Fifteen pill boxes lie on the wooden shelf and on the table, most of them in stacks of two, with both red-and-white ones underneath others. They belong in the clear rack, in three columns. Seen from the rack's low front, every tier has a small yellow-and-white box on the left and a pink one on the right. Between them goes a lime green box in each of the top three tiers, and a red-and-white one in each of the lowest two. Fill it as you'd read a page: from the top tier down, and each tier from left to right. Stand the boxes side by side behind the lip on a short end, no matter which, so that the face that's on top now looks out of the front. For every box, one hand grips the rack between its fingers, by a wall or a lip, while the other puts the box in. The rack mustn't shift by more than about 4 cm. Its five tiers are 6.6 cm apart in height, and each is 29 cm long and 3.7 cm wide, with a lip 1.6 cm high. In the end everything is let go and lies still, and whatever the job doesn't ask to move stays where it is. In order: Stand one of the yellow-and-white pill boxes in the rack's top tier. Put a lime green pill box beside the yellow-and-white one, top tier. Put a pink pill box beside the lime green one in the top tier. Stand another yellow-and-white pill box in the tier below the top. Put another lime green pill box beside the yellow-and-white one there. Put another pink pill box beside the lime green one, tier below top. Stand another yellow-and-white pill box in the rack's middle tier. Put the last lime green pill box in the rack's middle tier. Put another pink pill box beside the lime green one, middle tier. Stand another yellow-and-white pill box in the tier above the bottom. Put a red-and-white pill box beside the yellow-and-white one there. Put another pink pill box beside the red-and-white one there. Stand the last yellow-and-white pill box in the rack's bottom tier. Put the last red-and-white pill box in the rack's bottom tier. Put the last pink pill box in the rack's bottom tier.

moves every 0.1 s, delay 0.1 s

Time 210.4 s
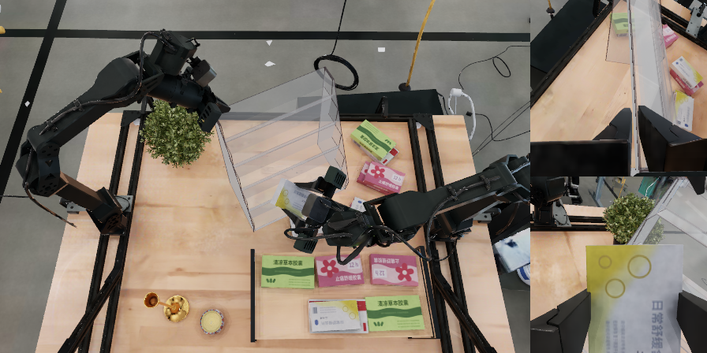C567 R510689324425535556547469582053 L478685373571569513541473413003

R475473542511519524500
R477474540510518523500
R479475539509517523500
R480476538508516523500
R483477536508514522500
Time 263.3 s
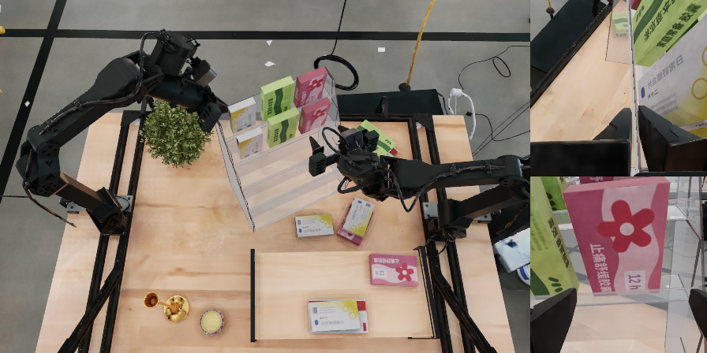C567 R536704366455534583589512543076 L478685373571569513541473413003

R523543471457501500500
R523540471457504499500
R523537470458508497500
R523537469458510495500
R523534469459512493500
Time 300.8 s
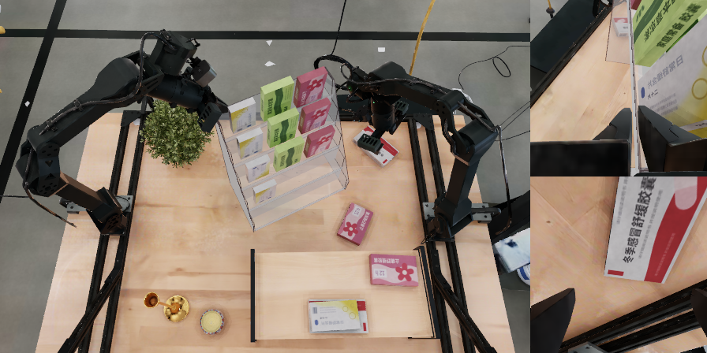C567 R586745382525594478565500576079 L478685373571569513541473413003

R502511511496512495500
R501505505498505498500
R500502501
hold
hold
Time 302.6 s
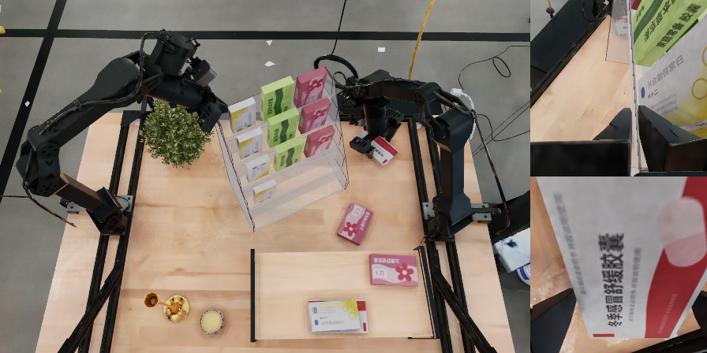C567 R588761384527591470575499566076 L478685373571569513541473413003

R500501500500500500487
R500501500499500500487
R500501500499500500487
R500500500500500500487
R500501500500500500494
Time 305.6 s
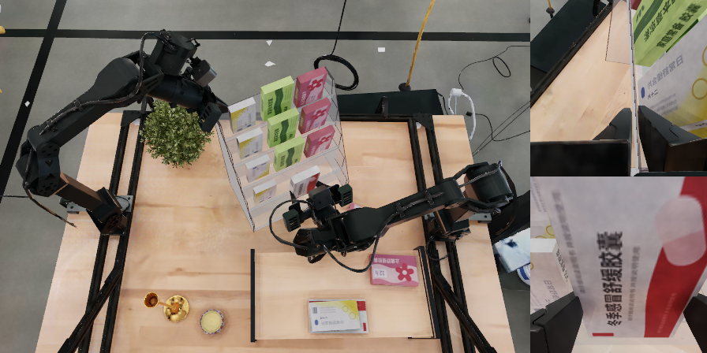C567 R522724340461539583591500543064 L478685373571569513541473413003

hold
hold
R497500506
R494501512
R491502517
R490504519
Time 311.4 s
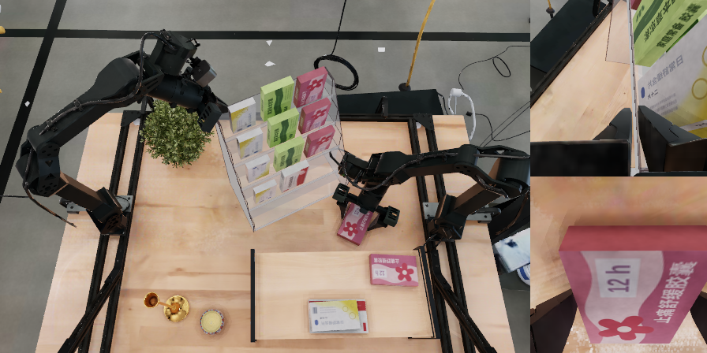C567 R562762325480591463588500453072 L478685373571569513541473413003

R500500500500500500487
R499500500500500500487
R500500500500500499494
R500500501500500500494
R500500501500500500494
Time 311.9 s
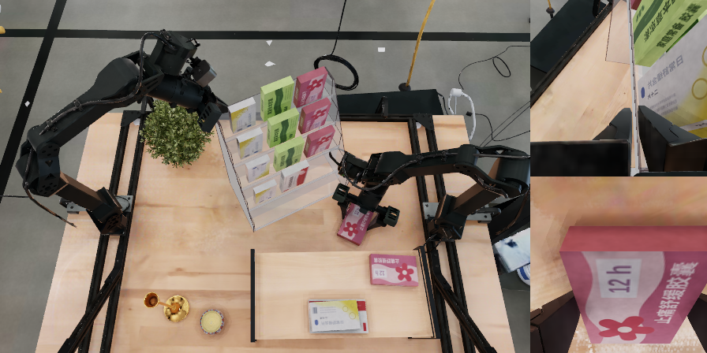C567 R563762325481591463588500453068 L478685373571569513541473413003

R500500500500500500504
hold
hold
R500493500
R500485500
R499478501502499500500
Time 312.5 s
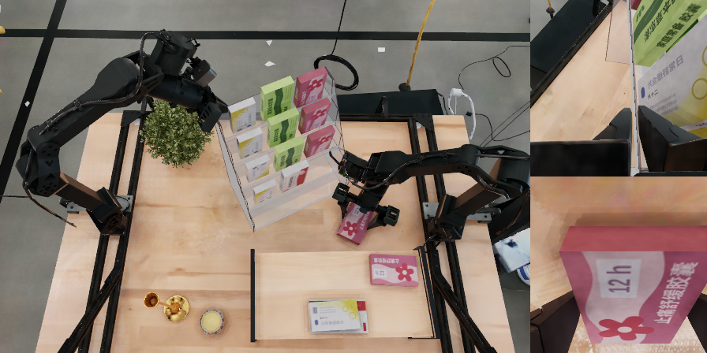C567 R562760326480591463588500453068 L478685373571569513541473413003

R499475502504498501500
R494476509516492503500
R490478514526487505500
R485479519534484506500
R484478521537483506500
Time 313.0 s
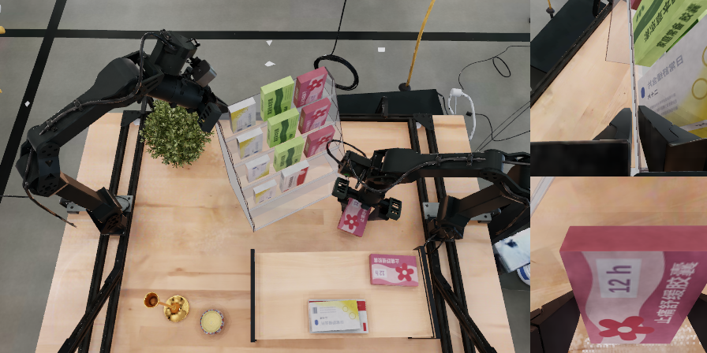C567 R560749329480597484593514467068 L478685373571569513541473413003

R483476521539483505500
R483476522540484505500
R483475522540485504500
R482473521540486503500
R483472519541487501500
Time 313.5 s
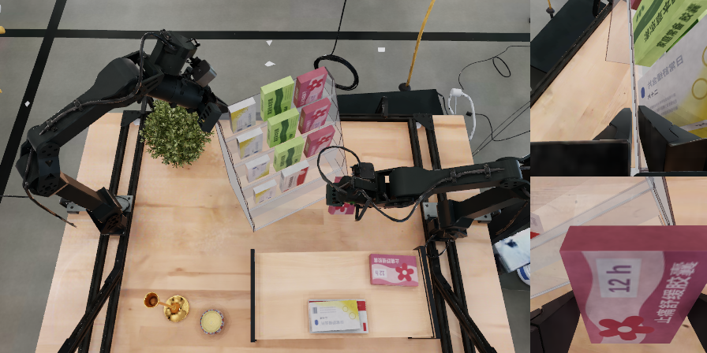C567 R552739339470589536595529508068 L478685373571569513541473413003

R483471518542489500500
R485473516539492498500
R487473515536495497500
R491481510525498496500
R495488506516500497504
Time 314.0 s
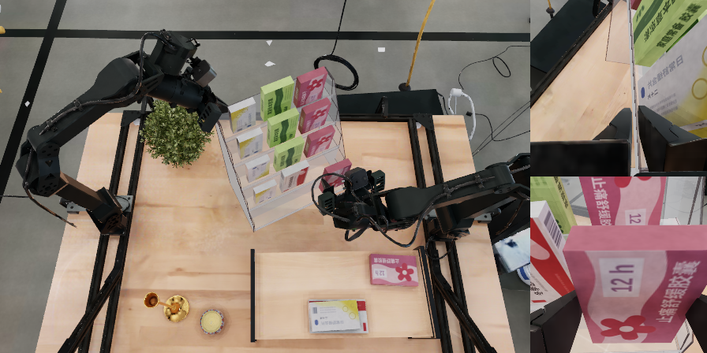C567 R543725349460546580591506542066 L478685373571569513541473413003

R498494502507500499500
hold
hold
hold
hold
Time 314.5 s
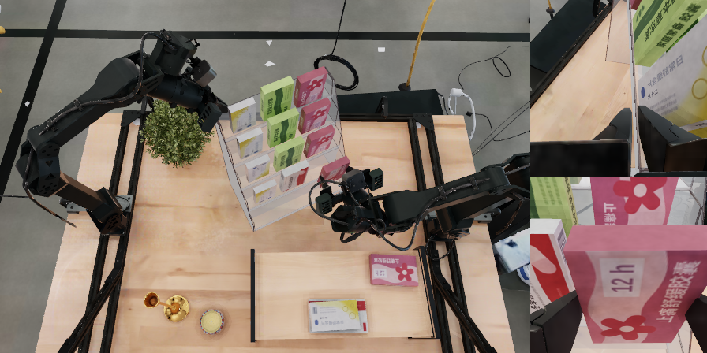C567 R542722350460538584590499543065 L478685373571569513541473413003

R497501506
R494501512
R491502517
R490503519500501500500
R490509518
R491512516
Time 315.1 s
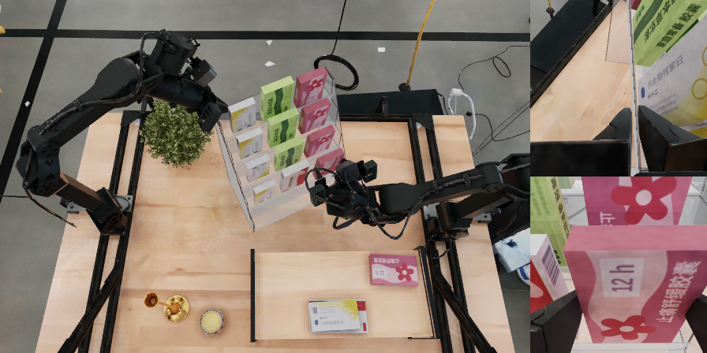C567 R539724357461539584591500542065 L478685373571569513541473413003

R495517509
R498520503
R499518500
R499513499
R500506500500500500514
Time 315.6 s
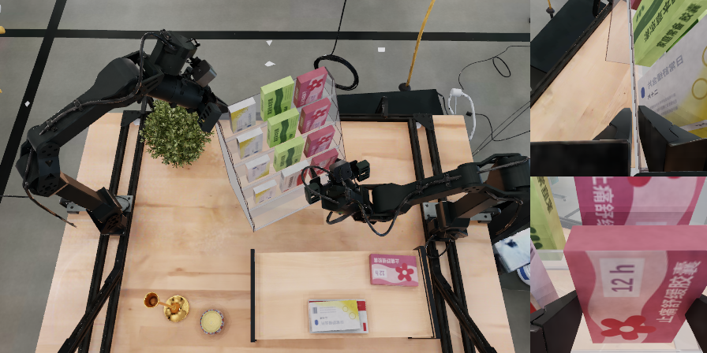C567 R537732360461539584591500542065 L478685373571569513542473413003

R500502500500499500512
R500501500500499500508
hold
hold
hold
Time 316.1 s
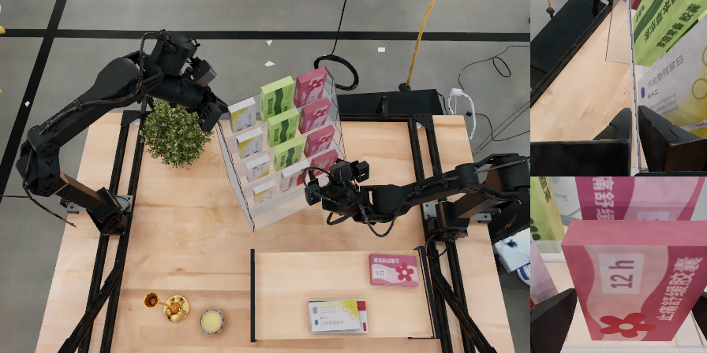C567 R537733360461539583590500543076 L478685373571569513542473413003

hold
R502497495
R505495490
R508491479500499500500
R511488472500498500500
R507484458499490501500
R503482450498483501500
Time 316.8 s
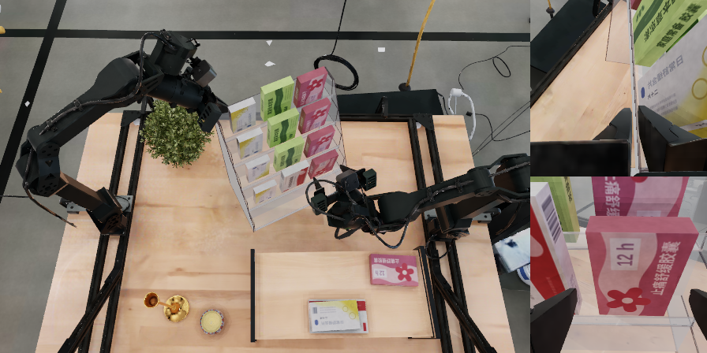C567 R540729350458538582589500545076 L478685373571569513542473413003

R501481441498477501500
R502481438498475501500
R503481435499474501500
R503482435500474501500
R504483435500474501500
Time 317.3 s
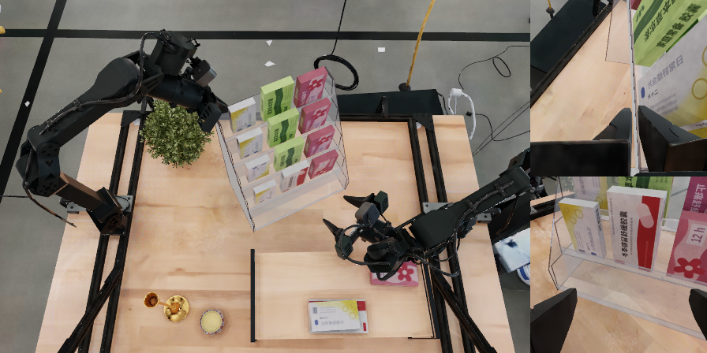C567 R541719320429539558564503577076 L478685373571569513542473413003

R505484434500474500500
R506486434501475500500
R507486434501476501500
R507488434501477501500
R508489434501477500500
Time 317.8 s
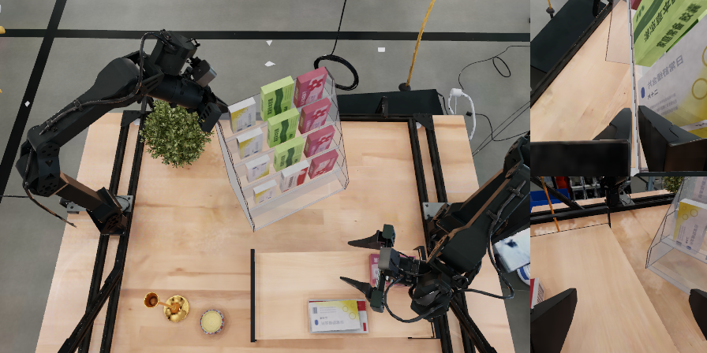C567 R543712287410538522525503597076 L478685373571569513542473413003

R508492443502480500500
R507493451502484500500
R505496467501489500500
R504497479501493500500
R501499492
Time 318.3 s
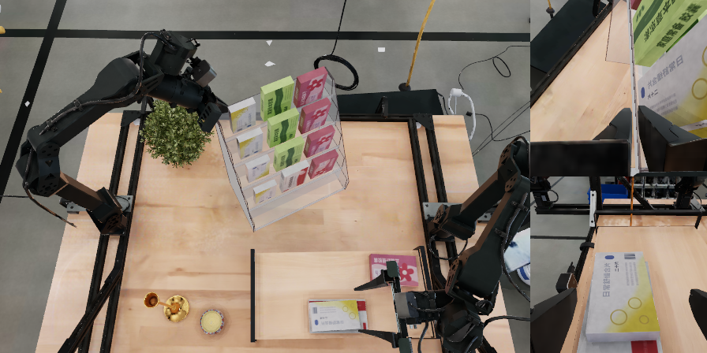C567 R546709263408538497498501600076 L478685373571569513542473413003

R500500497
hold
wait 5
R499504500
R496509501
R494513500
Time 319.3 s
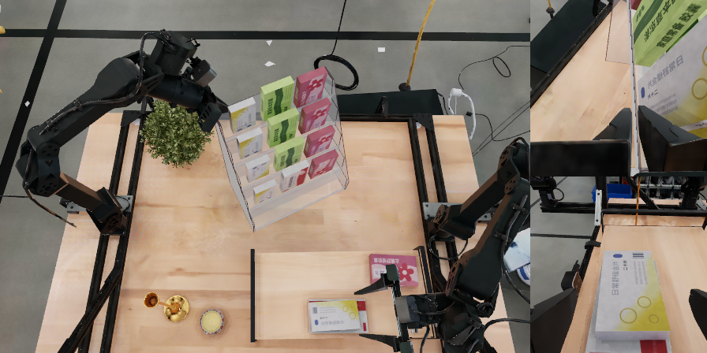C567 R546710262408538496496500600076 L478685373571569513542473413003

R493516499
R493517499
R493516499
R495512500
R497509500
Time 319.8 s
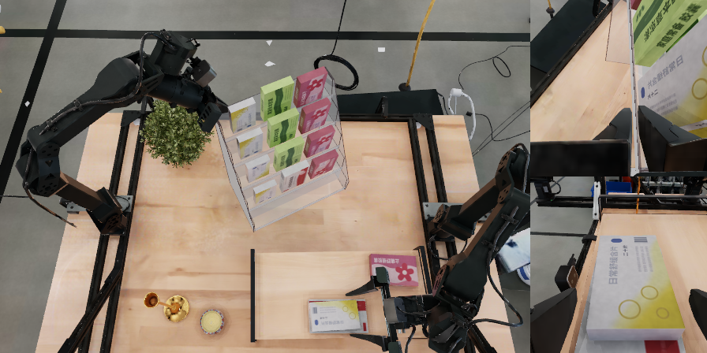C567 R543718262408538496496500600076 L478685373571569513542473413003

R499504500499500500494
R499502499500500500494
R499501500500500500487
R500500500500500500487
R500500501500500500487
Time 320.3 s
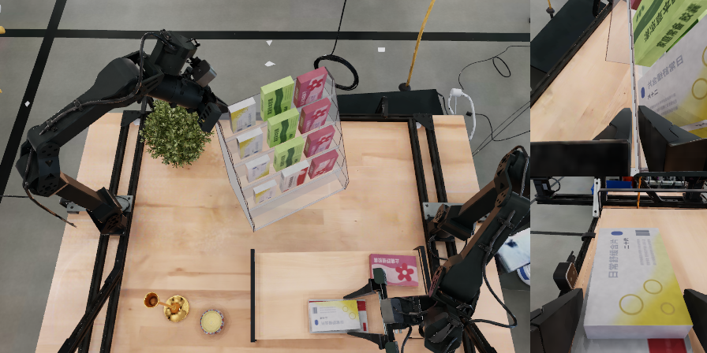C567 R542720262408538496496500600064 L478685373571569513542473413003

R500500500500500500487
R500499500500500500487
R500500500500500500487
R500499500500500500487
R500500500500500500487
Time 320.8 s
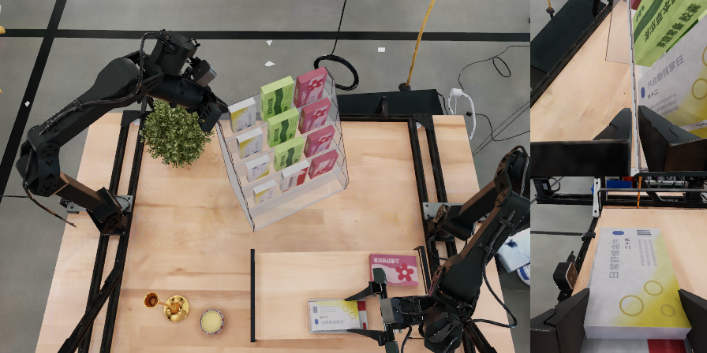C567 R542720262408538496496500600054 L478685373571569513542473413003

R500500500500500500487
R500500500500500500494
R500499500499500500494
R500493500500500500494
R500487500500500500504
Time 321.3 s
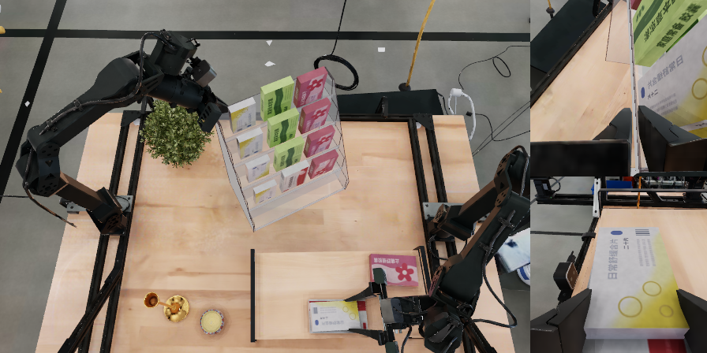C567 R542719262408539496496500600053 L478685373571569513542473413003

R499480502501500500500
R499476504502500500500
R494479513510499497500
R489486522517498494500
R484489534526495491500
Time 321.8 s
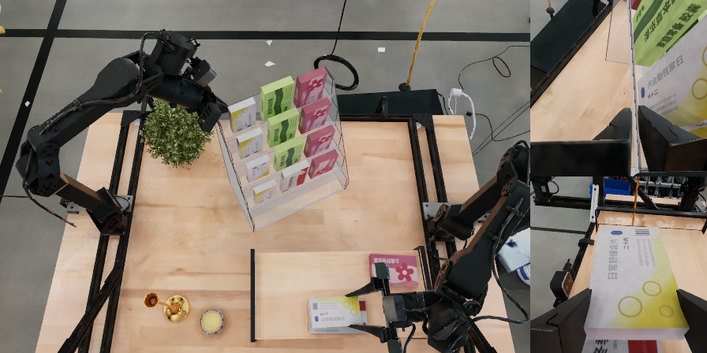C567 R541710265409542499495491599053 L478685373571569513542473413003

R481489542532494489500
R478489548536492486500
R478489551536492484500
R478492551535491482500
R478493550535490481500
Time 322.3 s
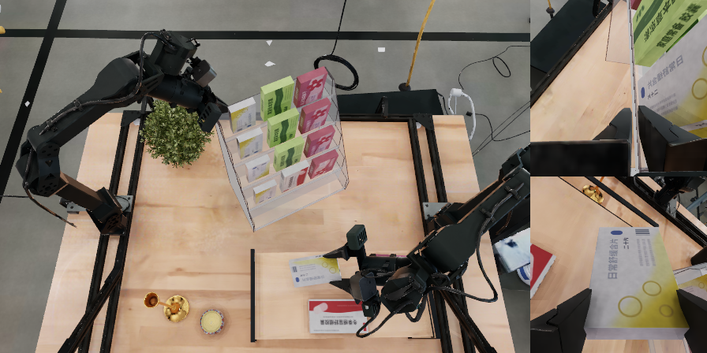C567 R530705288421559516474443578053 L478685373571569513542473413003

R478498546532487480500
R479502545530486478500
R480512537527483475500
R481517532524481473500
R481524526520479472500
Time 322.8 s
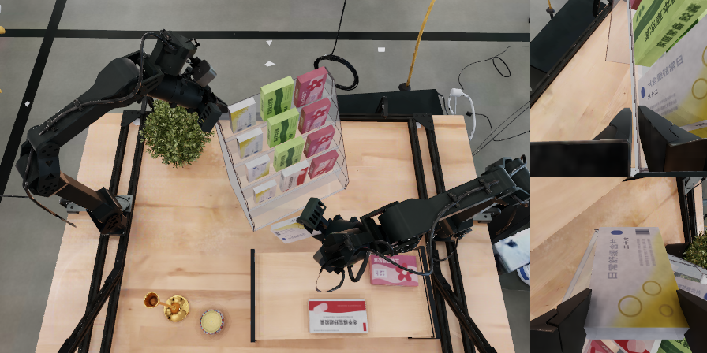C567 R520707310441574533433433532053 L478685373571569513542473413003

R481527523518478471500
R480530521516477471500
R480531521515476471500
R480529519512477475500
R480526516511478479500
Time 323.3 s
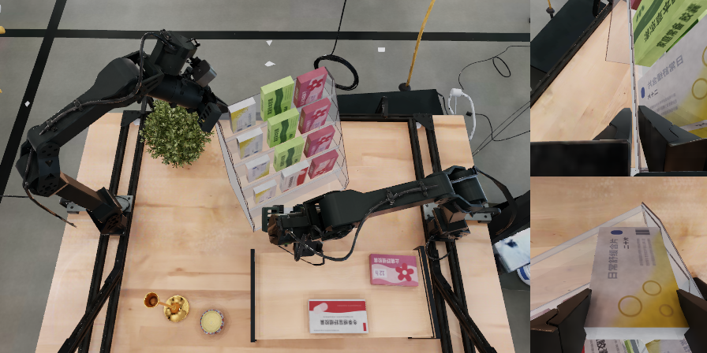C567 R511722321469588537405473485053 L478685373571569513542473413003

R483521511508483484500
R487516508506486488500
R492510506503491492500
R493507504502493495500
R496503502501497498500
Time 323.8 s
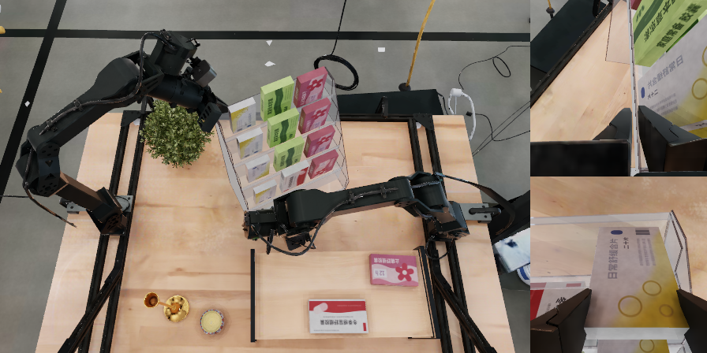C567 R504731326481590539409498459053 L478685373571569513542473413003

R499501501
hold
hold
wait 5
R498504505501500500500
R495507508
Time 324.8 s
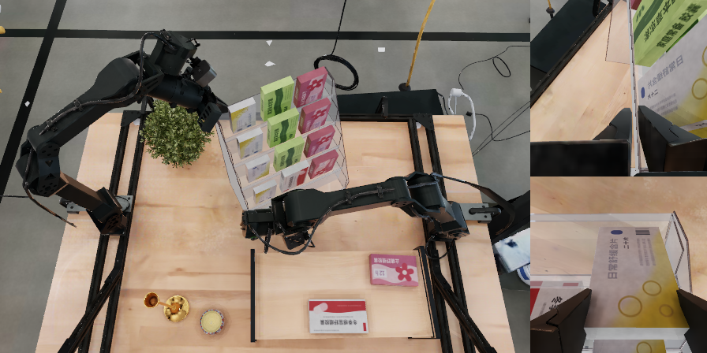C567 R504732327481590539409500458053 L478685373571569513542473413003

R494512512
R494516511501500500500
R495519506
R498520502
R499515500
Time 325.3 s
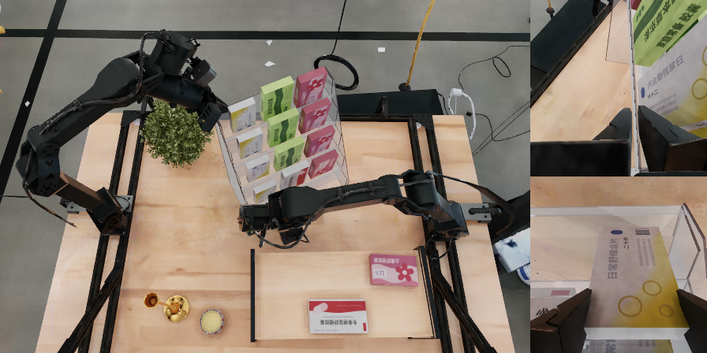C567 R502739331481589540409500458053 L478685373571569513542473413003

R499511500
R500506500500499500515
R500502500500500500515
R500500500500500500511
hold
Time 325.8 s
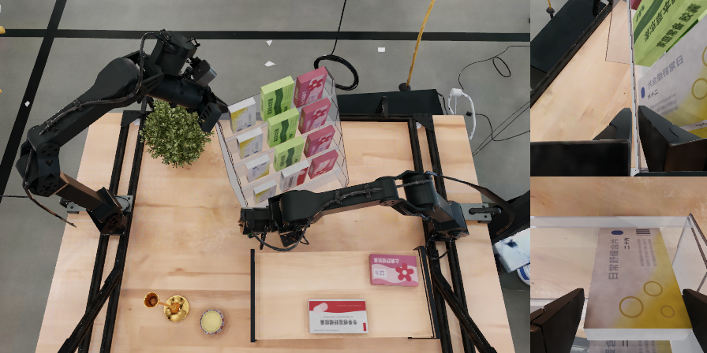C567 R502743331481589540409500458066 L478685373571569513542473413003

hold
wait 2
R501494499
R501487498
R503480496499502501500
R505476494498503502500
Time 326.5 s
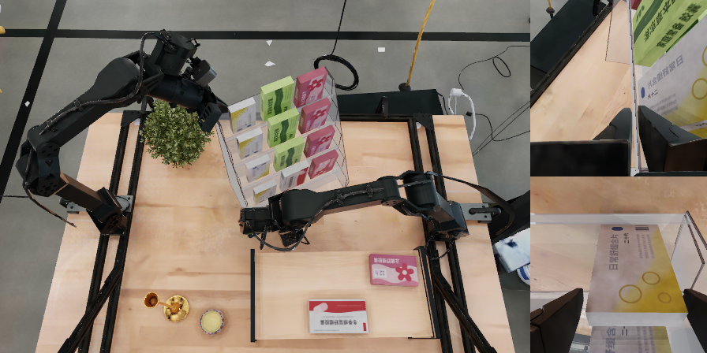C567 R502740331481590540409500458067 L478685373571569513542473413003

R511474485493511507505
R517474477488518510505
R524472467482526514510
R529470462479530516508
R531472459478531517505
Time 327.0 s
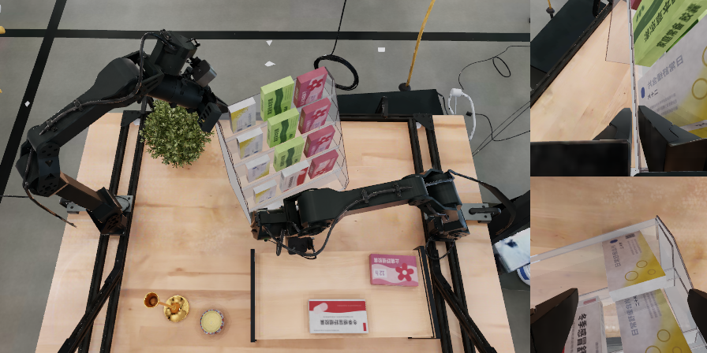C567 R509726320476592531403479487076 L478685373571569513542473413003

R530474458477532516500
R530478457477531516500
R529481455477532516500
R529487454476531515500
R528490455475531515500
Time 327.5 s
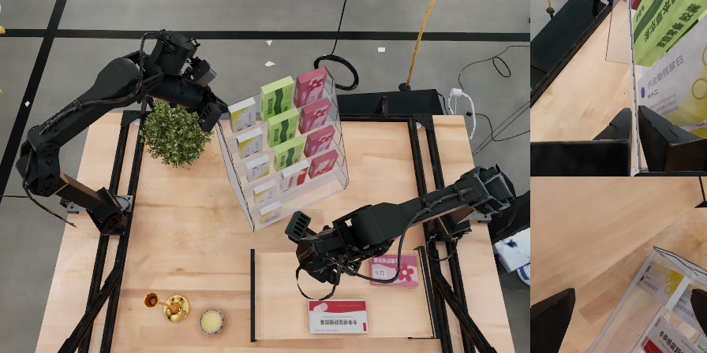C567 R524714298461591514423460550079 L478685373571569513542473413003

R529494454475531515500
R528495454474530515500
R528499454473529515500
R528500456473529515500
R525502462476524513500
